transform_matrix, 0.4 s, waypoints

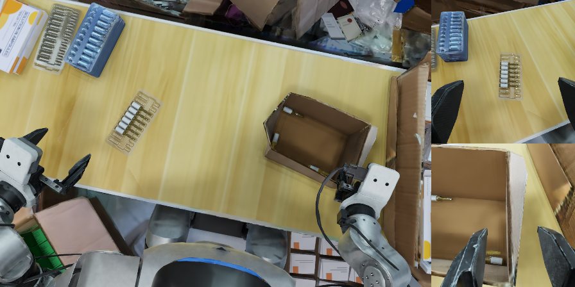R 218 -237 125, 72 -11 -69, -16 -99 -1, 42. L 162 280 215, 76 -33 -57, -36 -93 6, 82. Camera 154 24 866, 9 1 -100, 18 -98 0
right matrix: 0.679 -0.159 0.717 0.218 -0.115 -0.987 -0.110 -0.237 0.725 -0.007 -0.689 0.125; gripper: 0.042
left matrix: 0.548 -0.358 0.756 0.162 -0.158 -0.932 -0.327 0.280 0.821 0.059 -0.567 0.215; gripper: 0.082

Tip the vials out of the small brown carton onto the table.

right matrix: 0.683 -0.168 0.711 0.228 -0.122 -0.986 -0.115 -0.241 0.720 -0.008 -0.694 0.104; gripper: 0.020
